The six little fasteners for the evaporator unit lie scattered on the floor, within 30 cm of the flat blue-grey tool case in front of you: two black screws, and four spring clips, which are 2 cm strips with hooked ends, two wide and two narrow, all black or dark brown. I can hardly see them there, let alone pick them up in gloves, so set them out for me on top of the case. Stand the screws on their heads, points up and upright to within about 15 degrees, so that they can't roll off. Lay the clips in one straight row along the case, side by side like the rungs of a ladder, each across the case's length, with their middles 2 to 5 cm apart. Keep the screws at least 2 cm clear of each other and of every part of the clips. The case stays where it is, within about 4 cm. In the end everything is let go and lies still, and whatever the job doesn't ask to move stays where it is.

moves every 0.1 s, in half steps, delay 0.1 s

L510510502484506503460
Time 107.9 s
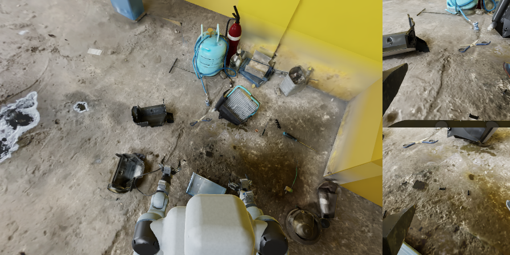C566 R568829315490556582599499512102e591754169 L466831344518528594598497482101e441774191

L520522503470512507460
L531528513470514507460e450508540
L535544514470514507467e452516556
L524532509482508507479
L522536509482508507490
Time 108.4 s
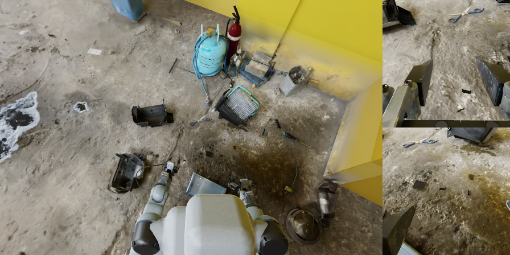C566 R568829315490556582599499512102e591754169 L471840345524552582597498474046e433776198

L526560503470512509500
L518534509482508507500e478514549
L517536511482508507500e478514555
L522562505470512511500
L517536511482508507500
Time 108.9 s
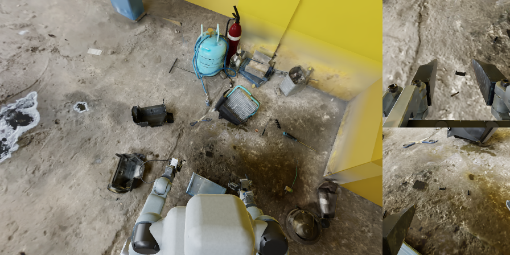C566 R568829315490556582599499512102e591754169 L476853345525570567594498467040e429780210

L517538511482508509500
L518564503471512513500
L515538511482508507500e454496584
L505534514484510511500
L512546501476510511500
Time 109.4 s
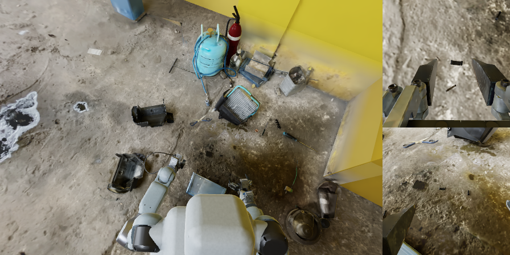C566 R568829315490556582599499512102e591754169 L479862347524581553592498461040e425782226

L499538512481512517500
L502532508485512515500
L502530504485510513500
L496524506486508511500e486458597
L494518508490506508500
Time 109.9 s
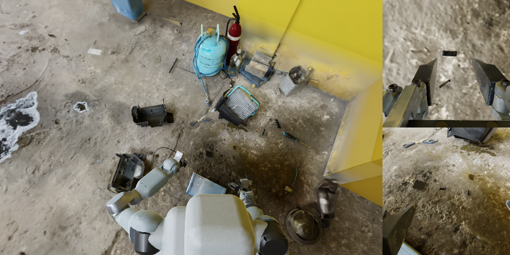C566 R568829315490556582599499512102e591754169 L482872347520592534589497455040e409770260

L492516508492506508500
L498516502486506511500e504456588
L498514504483508513500e511436616
L493510516483512517500
L489508515491508512500
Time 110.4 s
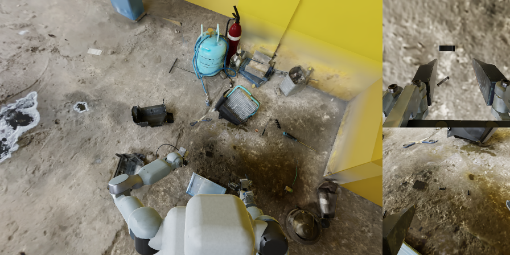C566 R568829315490556582599499512102e591754169 L483877347514597520587497450040e410760280

L490502510498502506500
L492504498e501488512
L496502498e498488510
L494500504
L496500502
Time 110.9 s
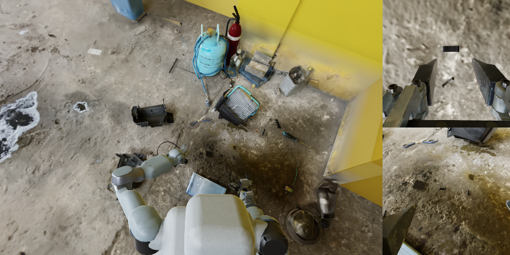C566 R568829315490556582599499512102e591754169 L482877348511598517586499449040e412755289

hold
hold
L500504504
L502510508
L506512510
L504506506e509476532
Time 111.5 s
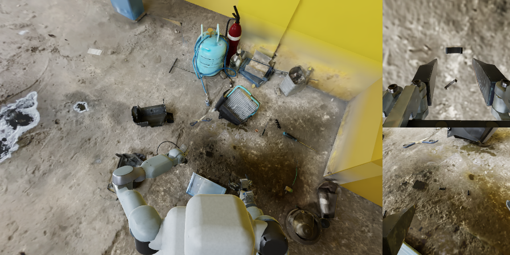C566 R568829315490556582599499512102e591754169 L482878349511598517586500449040e413755289

L502508506e510468538
L499508512
L502512508
L502512504
L502514504e515482525
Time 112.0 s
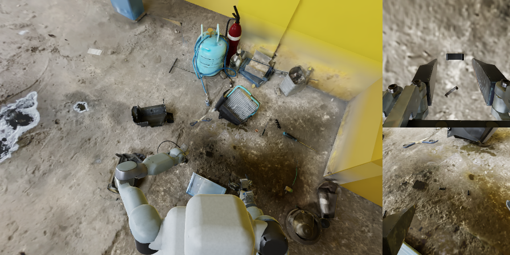C566 R568829315490556582599499512102e591754169 L482881351511598517586500449040e416752295

L502512502e515476531
L498508504
L498510502
L502510498
L502510498e511486518
